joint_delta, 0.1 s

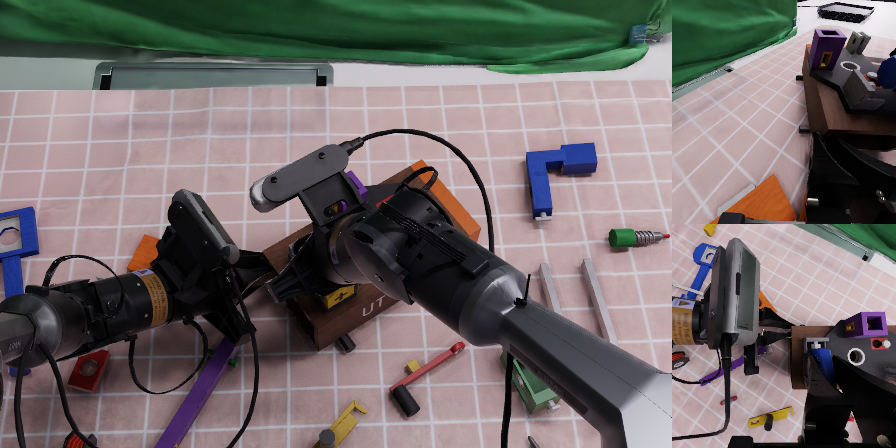R joints 41 115 -94 -5 44 10, 387 39 119, 39 28 -88, 57 -82 -1, 23. L joints -9 115 -50 65 -43 -33, 411 103 42, 51 -70 -51, -81 -59 0, 7. Camera -1 14 861, 49 1 -87, 3 -100 0

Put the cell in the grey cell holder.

R500501510500488499477 L500500500500500500493
